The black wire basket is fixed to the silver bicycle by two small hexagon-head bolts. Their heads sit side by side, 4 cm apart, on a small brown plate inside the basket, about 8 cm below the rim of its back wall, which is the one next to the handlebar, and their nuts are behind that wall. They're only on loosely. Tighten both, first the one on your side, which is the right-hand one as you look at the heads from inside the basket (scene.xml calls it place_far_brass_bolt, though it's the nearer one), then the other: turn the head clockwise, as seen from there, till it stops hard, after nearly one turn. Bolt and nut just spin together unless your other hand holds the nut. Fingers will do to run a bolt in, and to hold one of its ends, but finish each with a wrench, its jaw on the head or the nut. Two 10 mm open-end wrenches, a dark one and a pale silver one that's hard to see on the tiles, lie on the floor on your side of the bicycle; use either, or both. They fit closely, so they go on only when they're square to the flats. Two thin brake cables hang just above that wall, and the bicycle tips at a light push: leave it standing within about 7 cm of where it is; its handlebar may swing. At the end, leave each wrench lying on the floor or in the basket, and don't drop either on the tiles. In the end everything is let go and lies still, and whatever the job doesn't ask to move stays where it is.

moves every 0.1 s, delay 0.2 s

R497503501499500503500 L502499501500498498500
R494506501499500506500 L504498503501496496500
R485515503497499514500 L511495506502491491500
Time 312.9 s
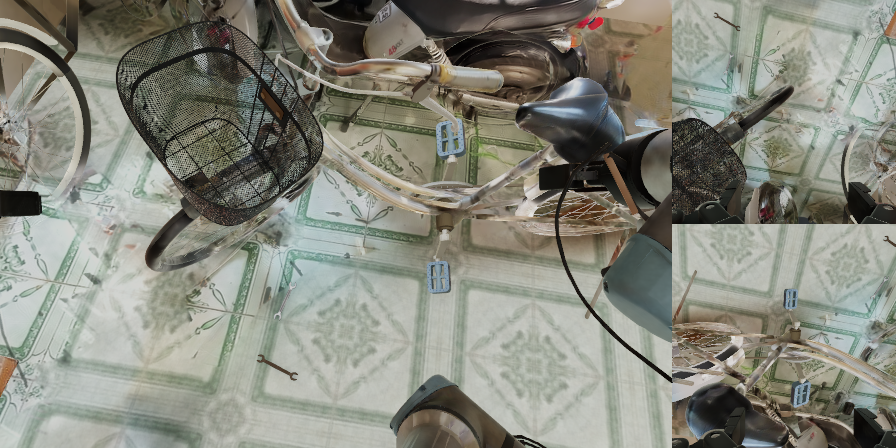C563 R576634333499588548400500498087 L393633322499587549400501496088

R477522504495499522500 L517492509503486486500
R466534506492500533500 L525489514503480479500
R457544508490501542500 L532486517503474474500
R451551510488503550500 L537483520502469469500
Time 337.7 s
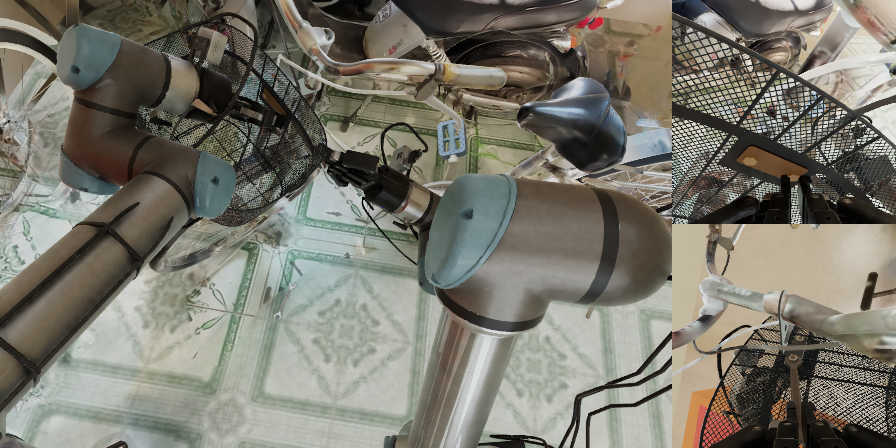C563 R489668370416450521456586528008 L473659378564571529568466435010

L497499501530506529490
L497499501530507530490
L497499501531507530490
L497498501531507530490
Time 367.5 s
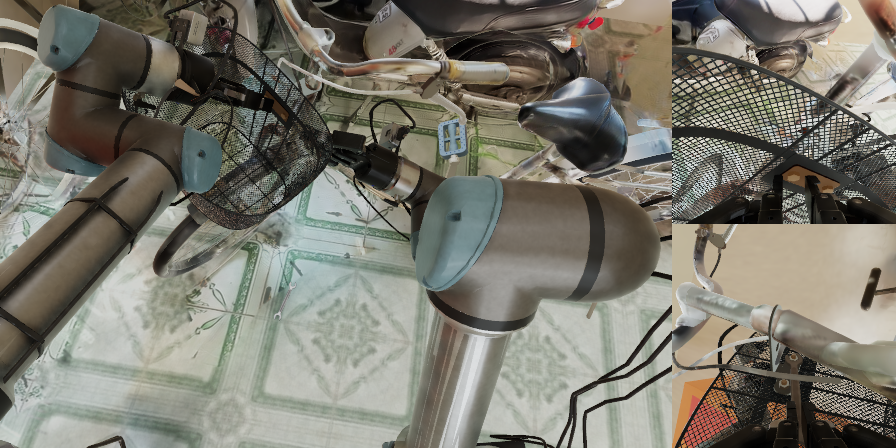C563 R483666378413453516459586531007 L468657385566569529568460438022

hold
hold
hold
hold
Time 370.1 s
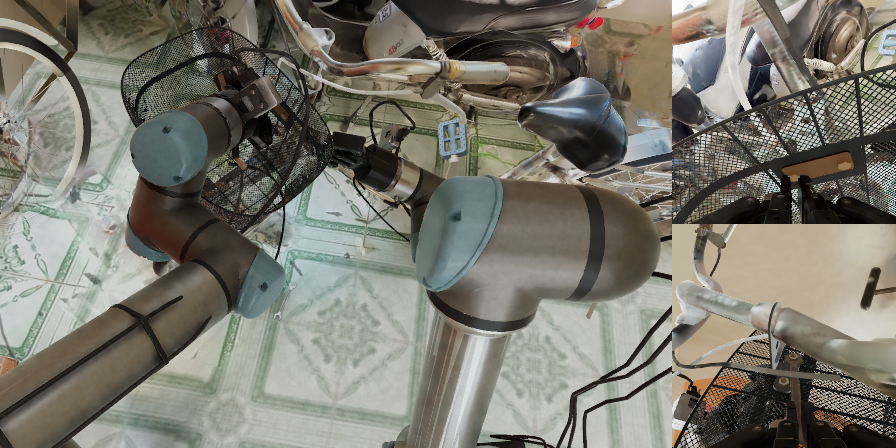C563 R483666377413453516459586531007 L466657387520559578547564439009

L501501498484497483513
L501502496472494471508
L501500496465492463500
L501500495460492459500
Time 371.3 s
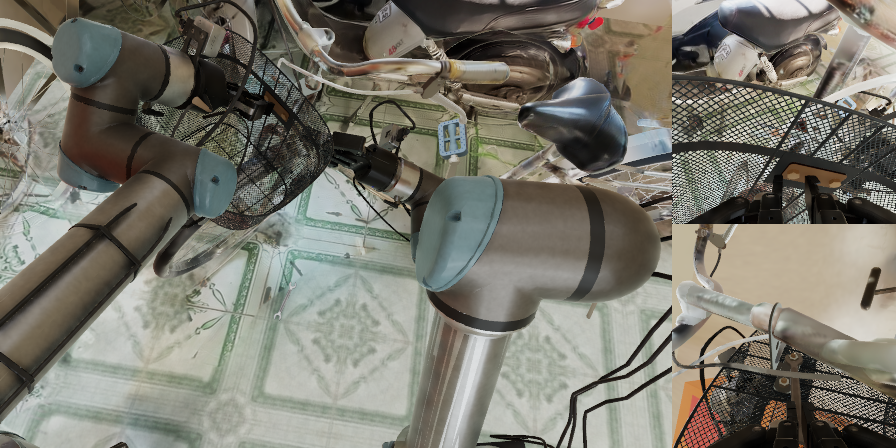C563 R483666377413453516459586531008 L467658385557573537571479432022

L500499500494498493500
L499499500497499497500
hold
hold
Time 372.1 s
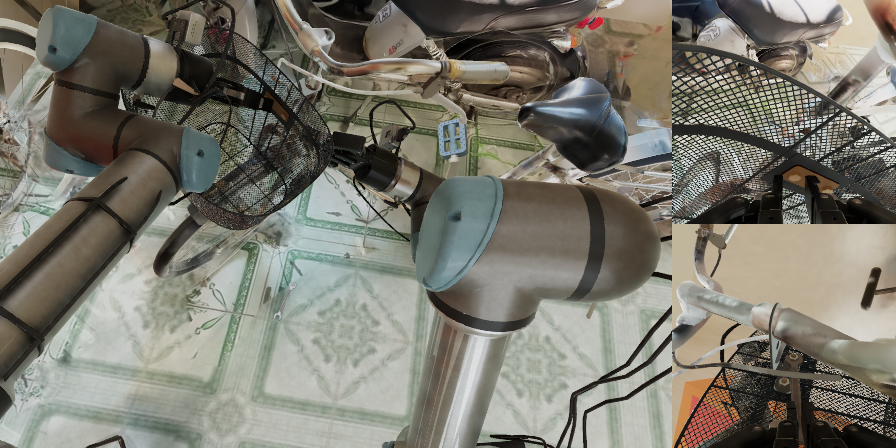C563 R483666377413453516459586531007 L467657385567568528568458440022

L501501499
R500500500501499500492
L501501499500500500478
L501500499500500500478
L500500499507501507478
L499500500514503515490
L498500501521504522489
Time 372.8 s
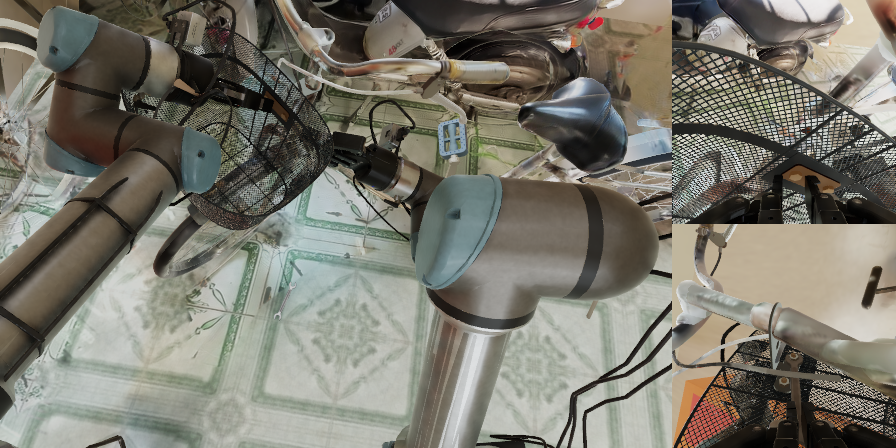C563 R483666377413453515459586531007 L468657385567569528568458440016

L498500501526505526490
L497500502528506529490
L497499502529506530490
L497499502529506531490
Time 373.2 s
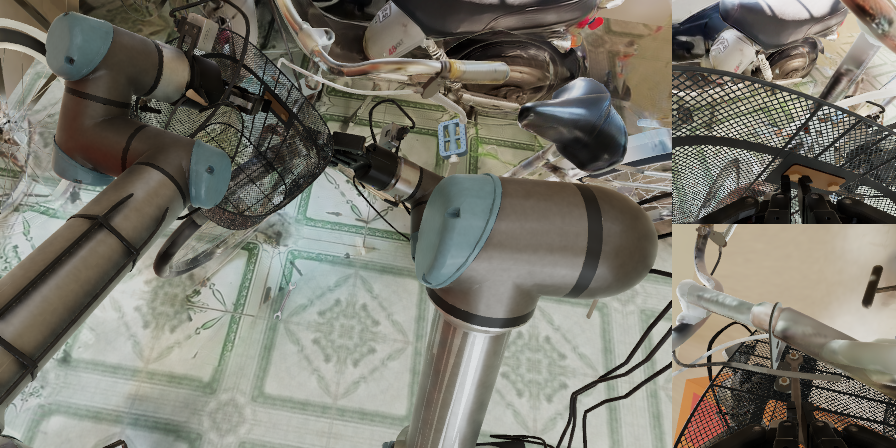C563 R483666377413453514459585531007 L467657385557573538571479433010

L497499502529506531490
L497498501530506531490
L498498501530506531490
L498498501530506531490
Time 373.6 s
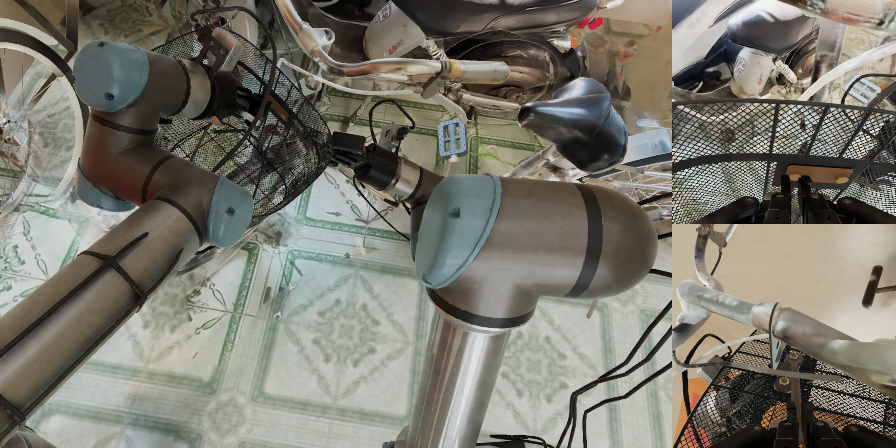C563 R483666377413453514459585531007 L466658386540574554569515429010

L498497501530506531490
L498497501529506531490
L499497501529506531490
R500501500501500501492 L499497501522505524514
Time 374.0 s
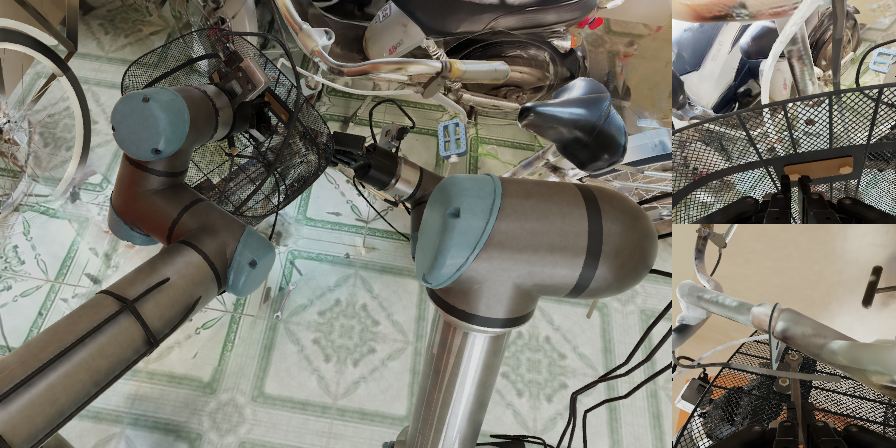C563 R483666377413453514459585531007 L466657386527567569559545433010

R499502500502501502492 L500498501515503516512
R499503500503501503492 L501499500500500500512
R498504501504501504492 L501500499487497486512
R497504501504501504492 L502502498476495475508
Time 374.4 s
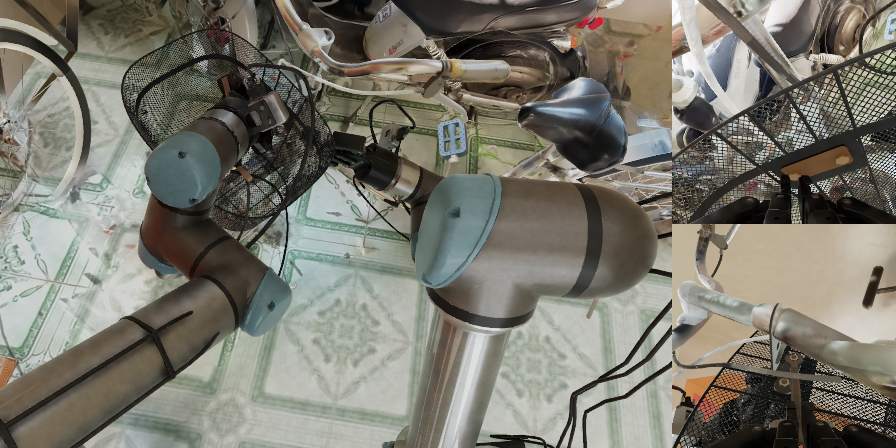C563 R483666377413452514458585532007 L465657387516555582542572444012

R497504502504501504492 L500501497469493467500
R497504502504501505492 L500501496465493464500
R497504502504501505492 L500500495463492462500
R497504502505501505492 L501499496463492461500
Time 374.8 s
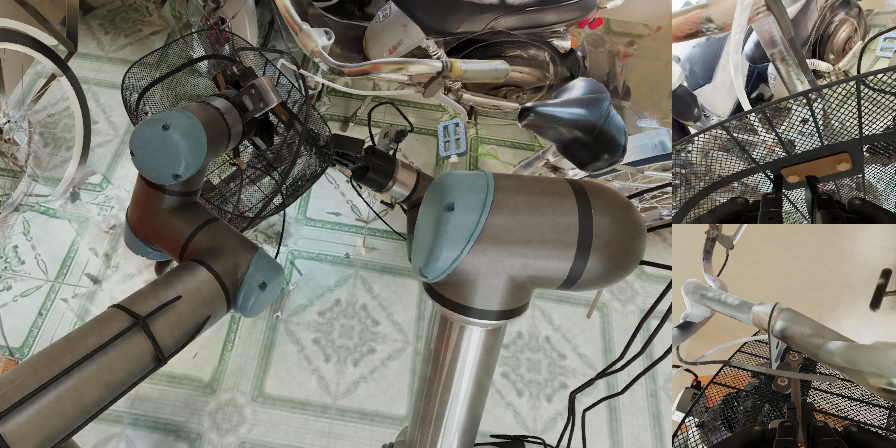C563 R483667378415449514456583535007 L466657386524564573553554435022

R497504502505500504492 L502500496462492461500
R497504502505500504492 L503499498462492461500
R497504501504500504492 L504499499462492461500
R498503501503500503492 L502499500471494470500
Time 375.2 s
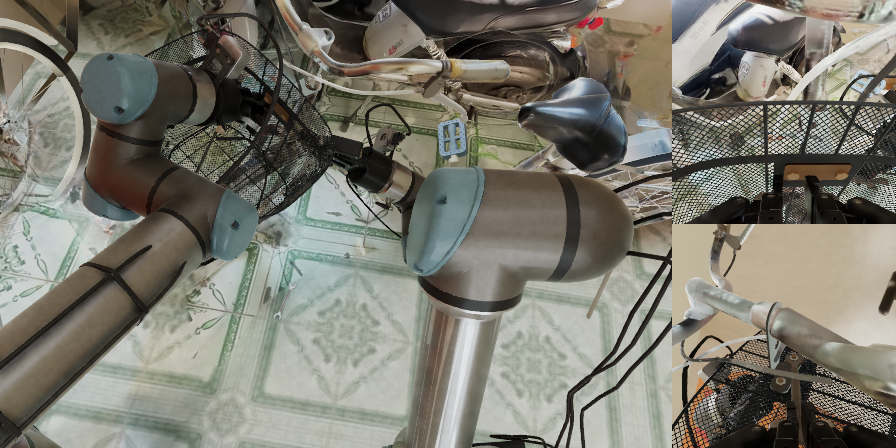C563 R482668378417445512453579539007 L467658385542574553568513428022

R498502500502500502492 L501498500480495480500
R499501500 L500499500489497488500
R499501500 L499499501494498494500
L499500501497499497500
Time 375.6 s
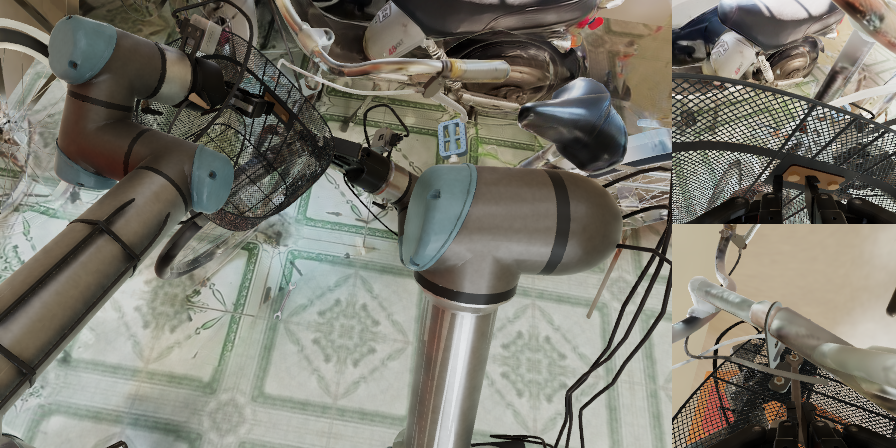C563 R482668378419443511451577541007 L468657385558573537571477433022

hold
hold
hold
hold
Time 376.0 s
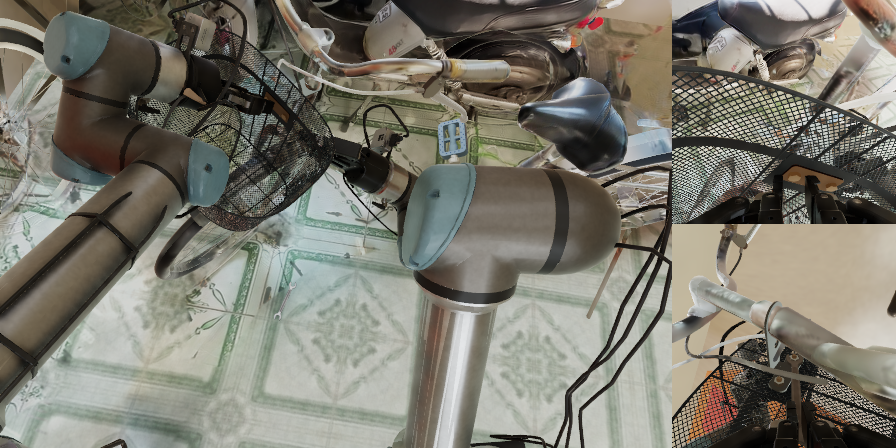C563 R482668378419442511451577541008 L467657385561572535571472435022

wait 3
L501500499
R500500500501499499492 L501500498500499500500
L501499498501499500478
L501499498501499500478
R501500500 L500499499507500506478
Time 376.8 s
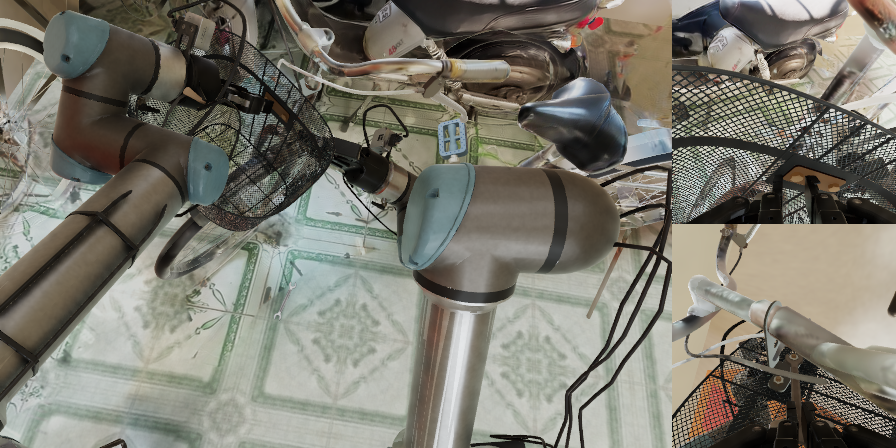C563 R482668378419442510451577541007 L467657385560572535571472435022

L499500499512502512490
L498500500518503519489
L498500501521504523490
L498500501523505525490
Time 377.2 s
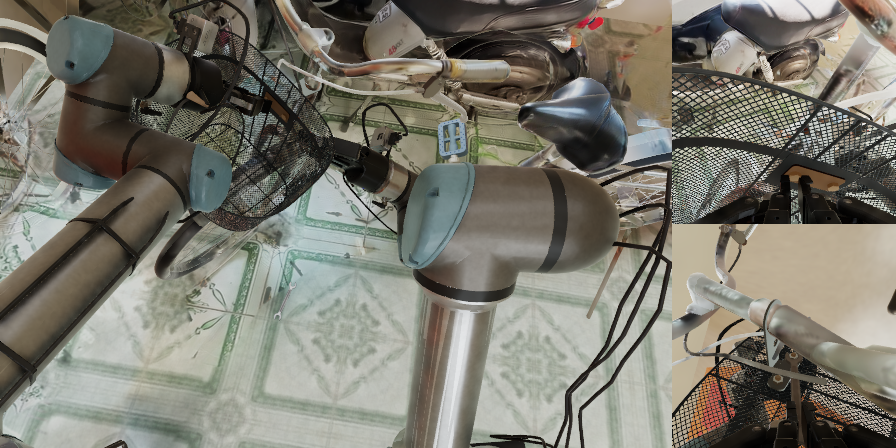C563 R482669378418443509451577541008 L467657385557572538572478434010

R501500500 L498499501524505526490
L498499501525505527490
L498499501525505527490
L498498501525505527490
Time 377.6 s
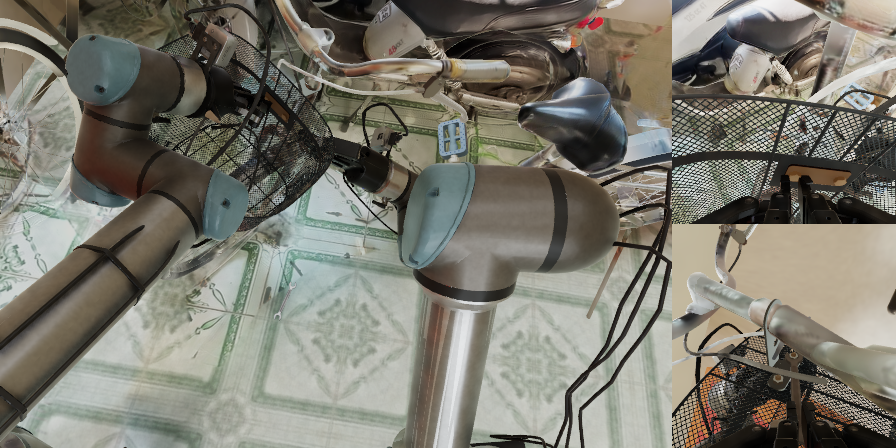C563 R482669378418443509451577542008 L467657385544574551571505430010

L498498501525505527490
R501498499498499499492 L498498501525505527490
R502497498496499497492 L498498501525505527490
R503495498494499494492 L499498500519504521490
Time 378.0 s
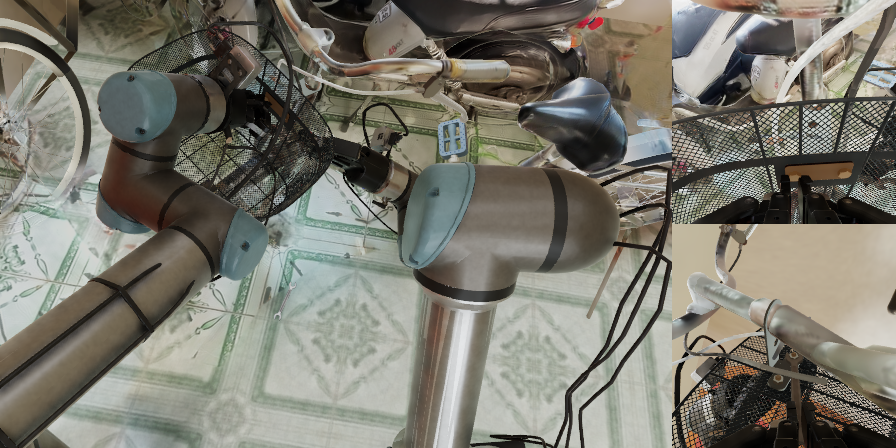C563 R482669378418443509451577542007 L466657386530570565564536432010

R503494498493498493492 L500498500513503514490
R504493497493498492492 L500499500508502508490
R504493497493498492492 L501499500504501504490
R504493497492498491492
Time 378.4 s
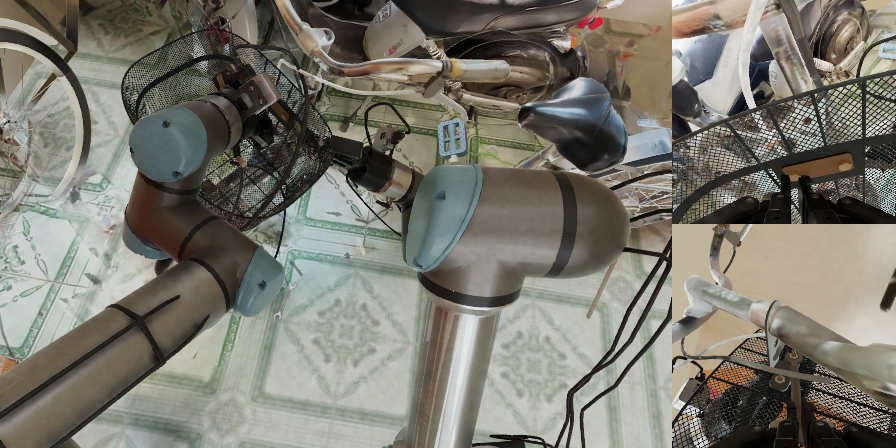C563 R483668378416446511453580538007 L466657386521562575553558438010

R503492497492498491492
R502494498494499493492
R501495499496499495492
R501497499498500497492
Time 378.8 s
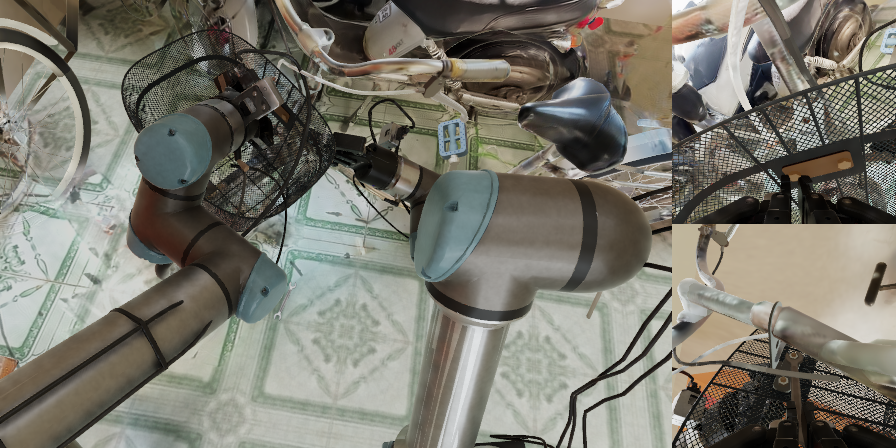C563 R484666377413453513459585532007 L466657386519561577551561439010

R500498499
hold
hold
hold
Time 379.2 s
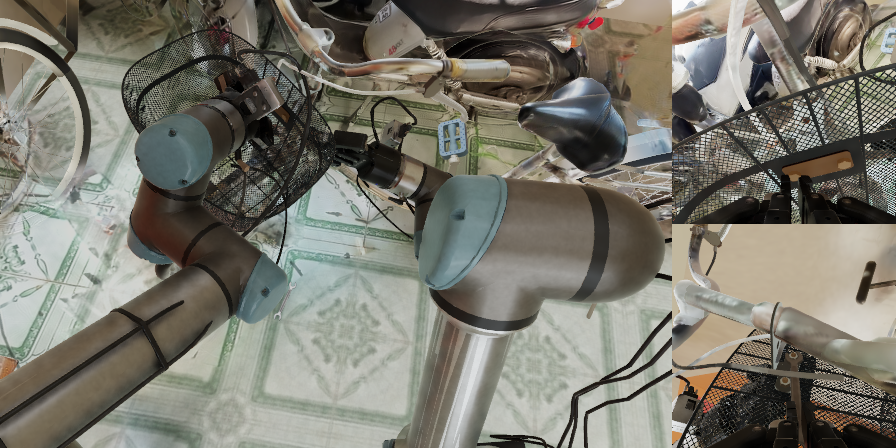C563 R484666377411456514461587529007 L466657386519561577551561439010

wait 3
R498502501503500503492
R497504501506501506492 L501500499
R496505502507501508492
R496506502508501509492
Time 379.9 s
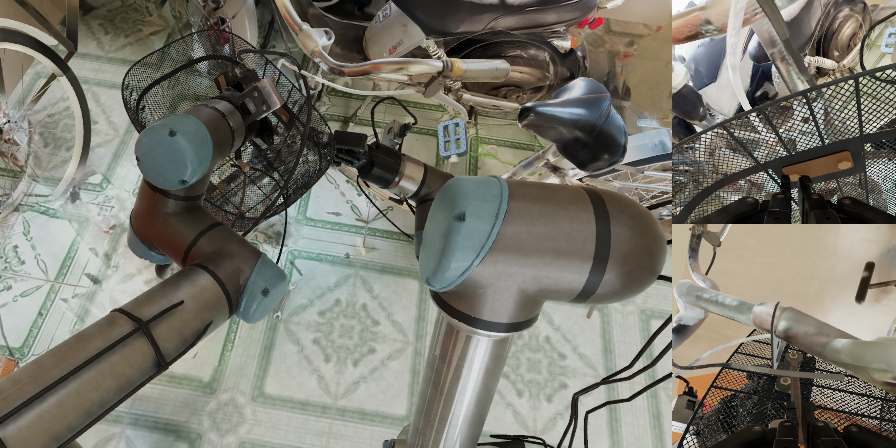C563 R484666377411456514461587530007 L466657386519561577551561439010

R496504502507499506492
R497503502506498504492
R499500501503498501492 L501500500501501500491
R499499500501498498492 L501500500502501501491
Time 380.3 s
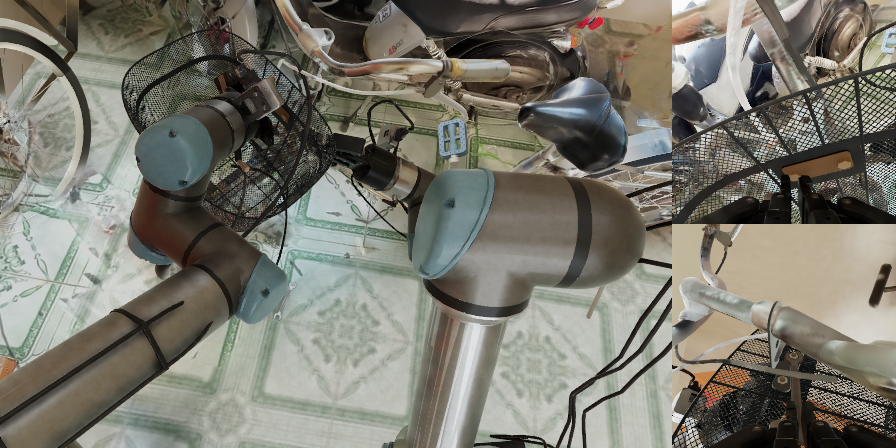C563 R483667377414450511456583535007 L466657386519561577551561439010

R501496499497498495492 L500500500504501504491
R502495498495498493492 L500500500505501506491
R503493498494498492492 L500500500506501507491
R503493497493498492492 L500500500507502507491
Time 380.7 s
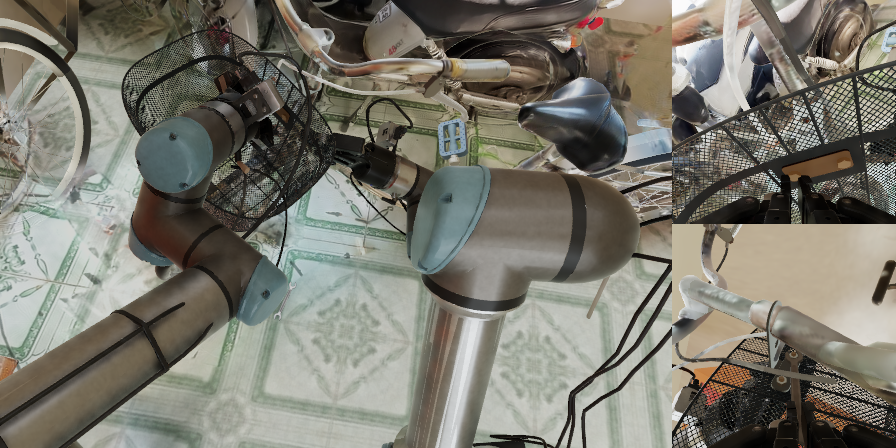C563 R483667378414450509456583535007 L466657386519560578549563440010

R502495498495498494492 L500500500505501505491
R501496498496499496492 L501500500504501503491
R500498499
hold
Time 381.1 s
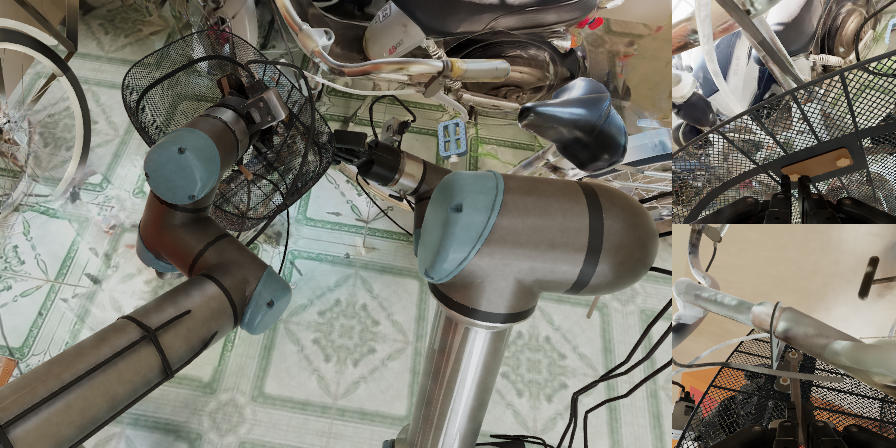C563 R484666377411456511461587530007 L466657386517557581545568443009

hold
hold
hold
hold
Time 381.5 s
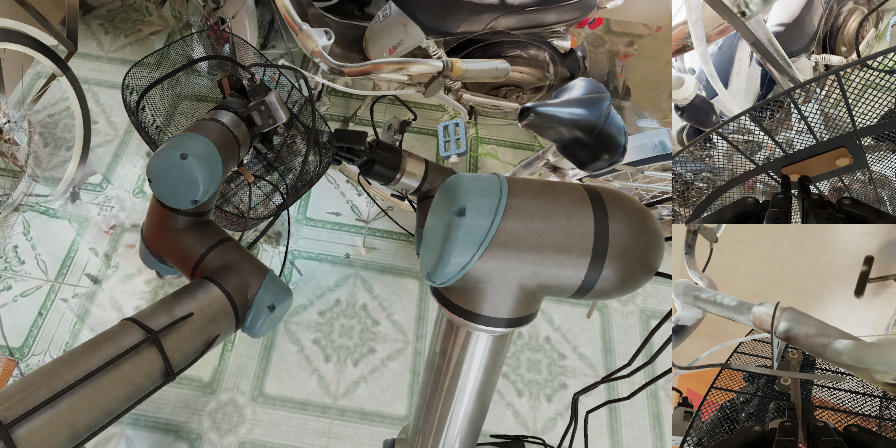C563 R484665377410458511462588528008 L466657386516555582544570444009

hold
R499501500503500503492
R498503501505501505492
R497505502508501508492 L501500500499500500514
R496507503509502510492 L500499499499500500513
R497506502508501508492 L500499499499500500513
R498504502506501506492 L500499499499500499513
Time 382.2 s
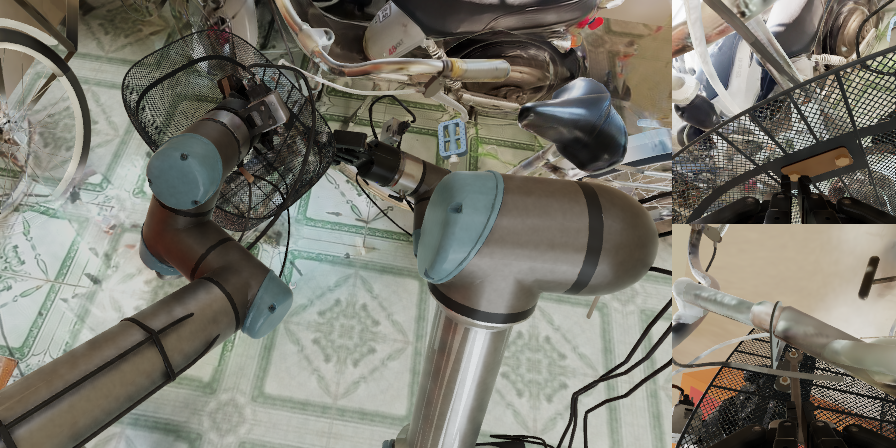C563 R484666377411455510460586531008 L466657386516555582544570444009

R500503502504500503492 L499498498499500499509
R502502503 L498498497498500498500
R505504503 L497497495
R507506502 L496496493
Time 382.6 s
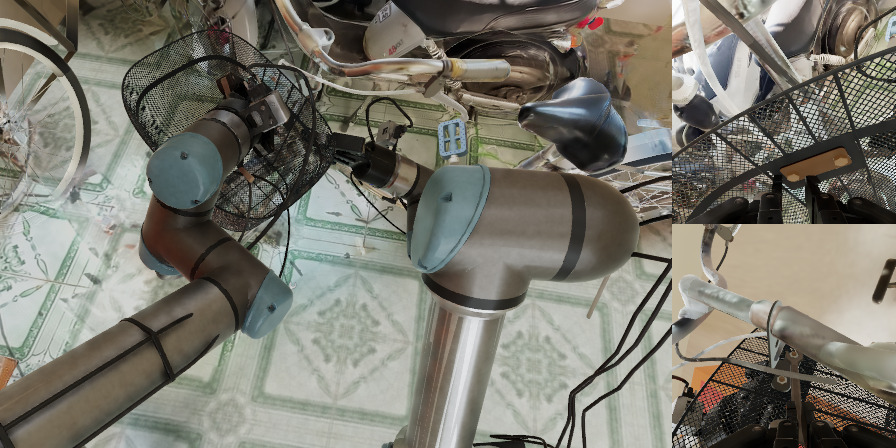C563 R483667378414450508456582536007 L466657386516556581544570444022

R508509501 L495496493
R509511499 L495497492
R506509499 L496498494
R504507499 L497499496
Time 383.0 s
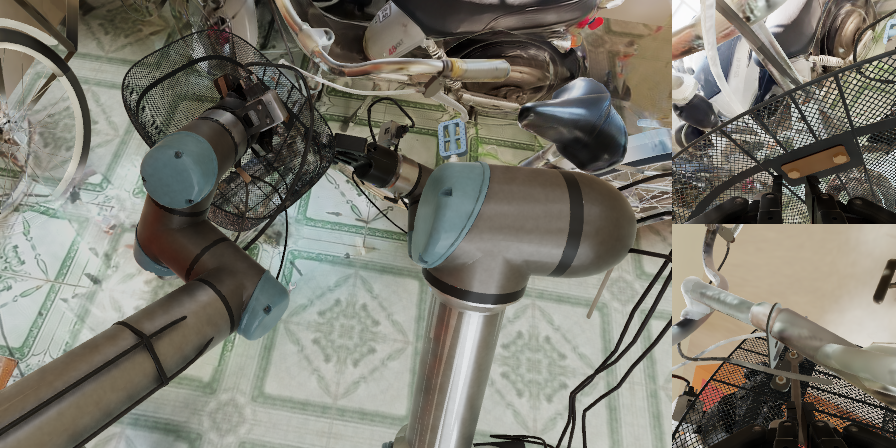C563 R484668378414450508455582536007 L465656385517556581545569443022

R503505499 L498500497
R502503500
R501502500
hold
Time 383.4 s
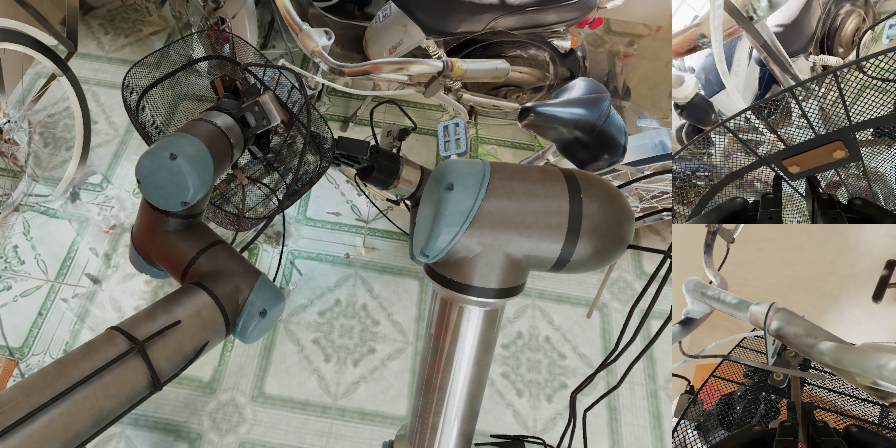C563 R485670378414450508455582536007 L464655384517556581545569443022

hold
hold
hold
hold
